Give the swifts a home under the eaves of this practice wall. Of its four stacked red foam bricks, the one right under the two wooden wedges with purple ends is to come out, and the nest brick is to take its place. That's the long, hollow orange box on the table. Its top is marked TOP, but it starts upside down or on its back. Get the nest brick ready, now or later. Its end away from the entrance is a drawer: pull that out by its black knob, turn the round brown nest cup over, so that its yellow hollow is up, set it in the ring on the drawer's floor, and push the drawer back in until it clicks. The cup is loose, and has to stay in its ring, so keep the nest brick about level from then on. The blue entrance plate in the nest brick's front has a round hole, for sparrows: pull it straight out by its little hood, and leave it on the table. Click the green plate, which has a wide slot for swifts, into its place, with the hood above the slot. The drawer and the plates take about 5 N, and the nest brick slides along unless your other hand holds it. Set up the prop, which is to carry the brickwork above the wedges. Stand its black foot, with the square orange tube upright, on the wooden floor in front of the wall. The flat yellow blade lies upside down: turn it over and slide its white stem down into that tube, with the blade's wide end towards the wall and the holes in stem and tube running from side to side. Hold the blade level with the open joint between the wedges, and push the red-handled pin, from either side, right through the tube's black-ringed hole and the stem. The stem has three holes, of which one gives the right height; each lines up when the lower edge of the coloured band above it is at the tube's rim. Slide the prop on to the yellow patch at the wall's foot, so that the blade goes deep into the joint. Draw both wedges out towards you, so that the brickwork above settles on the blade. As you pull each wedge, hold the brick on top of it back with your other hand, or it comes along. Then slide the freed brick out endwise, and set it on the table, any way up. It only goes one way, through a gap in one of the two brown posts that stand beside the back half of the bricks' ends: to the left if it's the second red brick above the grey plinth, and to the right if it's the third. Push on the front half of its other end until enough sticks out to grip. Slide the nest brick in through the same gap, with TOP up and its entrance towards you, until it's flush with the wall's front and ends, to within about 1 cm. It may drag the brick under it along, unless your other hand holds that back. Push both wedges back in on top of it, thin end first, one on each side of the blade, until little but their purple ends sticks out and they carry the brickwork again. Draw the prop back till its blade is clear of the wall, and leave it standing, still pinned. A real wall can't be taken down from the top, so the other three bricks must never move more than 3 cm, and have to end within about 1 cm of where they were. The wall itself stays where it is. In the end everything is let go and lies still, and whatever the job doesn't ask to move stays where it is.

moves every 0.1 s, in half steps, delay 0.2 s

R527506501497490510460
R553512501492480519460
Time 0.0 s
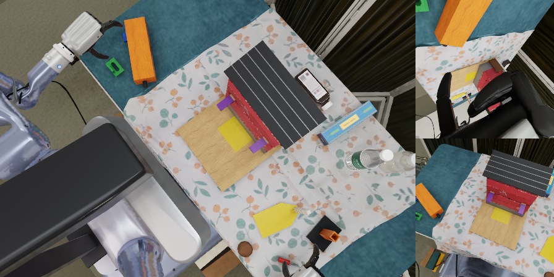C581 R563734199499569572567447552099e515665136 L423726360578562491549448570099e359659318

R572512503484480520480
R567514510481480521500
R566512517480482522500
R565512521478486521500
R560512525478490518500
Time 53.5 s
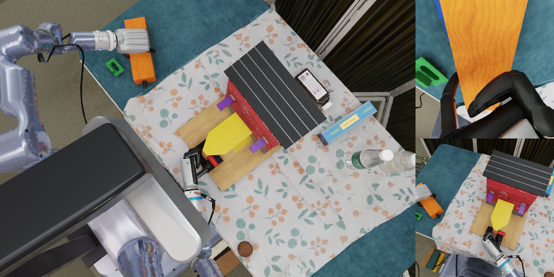C581 R496763275564558550438500579024e508709173 L435769368506594467598500519076e385669330

L500500497498500499460
hold
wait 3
R503498502 L501472498
R506498505 L500442500
R516498512 L490430503
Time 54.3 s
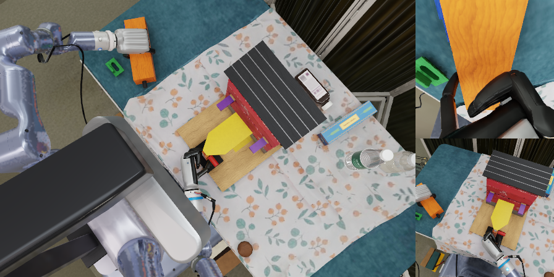C581 R496763275564558550438500579024e508709173 L435768367507594465598500519076e384666330

R525498520 L480438497
R528498520501502498490 L459460480500496500490
R523496519 L442474474502494501490
R516498515 L451486478
R519498518 L454490481500494497490
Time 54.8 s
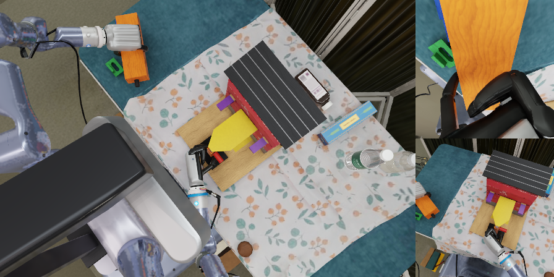C581 R501763279565558550439500579024e510708177 L426756362506594466598501521076e379654329

R525496523 L446494475500494497490
R531496525 L433498469500494500490
R520496516 L458496482
R520496516 L460494483500496500490
R525498523 L448494476501496498490
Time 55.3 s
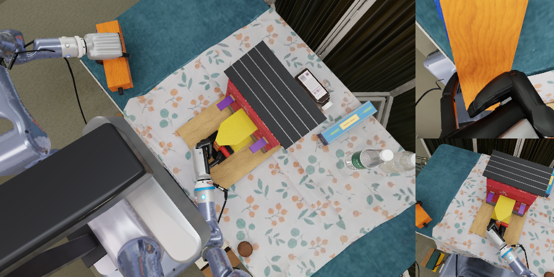C581 R507763284564558550439500579024e511707181 L414756356508594466597500524076e371652325

R533498526501502498490 L433498469500494500490
R520496516 L457498481
R517496517 L461496482501496498490
R524498522 L448494476
R531496525e507490533 L431498468502494501490
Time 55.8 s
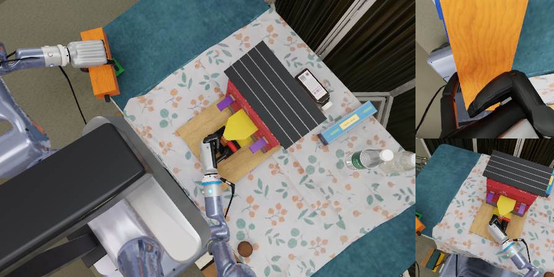C581 R512763288565558549439500579024e512706185 L403755350510594467596499527076e366652322

R520496516e506492525 L457498481
R519496518 L459500480500496500490
R524496522 L450498476501496498490
R530496527 L434502468500494500490
R517496517 L459500480
